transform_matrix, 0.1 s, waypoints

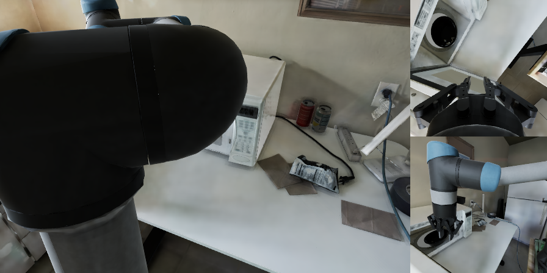R 445 446 330, 17 0 -99, -86 -49 -15, 34. Camera -129 -6 728, 75 28 -60, 35 -94 1
matrix: 0.481 -0.860 0.171 0.445 -0.872 -0.489 -0.005 0.446 0.088 -0.147 -0.985 0.330; gripper: 0.034

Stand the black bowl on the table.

matrix: 0.429 -0.875 0.227 0.493 -0.900 -0.435 0.025 0.444 0.077 -0.215 -0.974 0.295
